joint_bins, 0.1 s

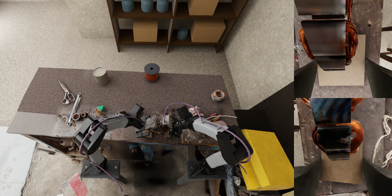R joints 29 86 40 -20 -32 -49, 218 -115 25, 4 63 -78, 100 -9 -2, 66. L joints -38 97 50 -18 31 48, 226 53 21, -4 -62 -78, -100 5 1, 80. Camera -141 23 995, 54 2 -84, 1 -100 -2

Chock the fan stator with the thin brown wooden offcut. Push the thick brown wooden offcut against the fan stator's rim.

128 128 128 128 128 128 162 128 129 129 128 129 128 207
